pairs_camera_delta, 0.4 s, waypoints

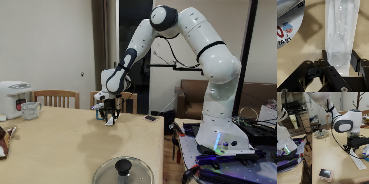R -184 199 924, -1 97 24, 99 4 -13, 45. Camera 420, 2 -97 -23

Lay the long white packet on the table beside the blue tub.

position x=-6 y=+2 z=+5 rotation rx=-0.5 ry=-0.8 rz=+0.4 grip=-41
